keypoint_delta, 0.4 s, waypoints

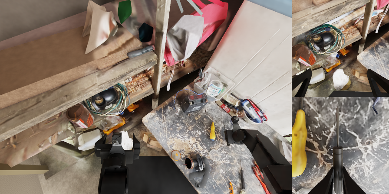R 460 756 158, 2 99 14, 100 0 -8, 14. L -102 500 111, -9 50 86, 99 14 2, 99. Base. Camera 790, 0 87 49, 100 1 0

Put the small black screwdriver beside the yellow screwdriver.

R504510500516500501487499503 L500500501496500498505501500 B500500500
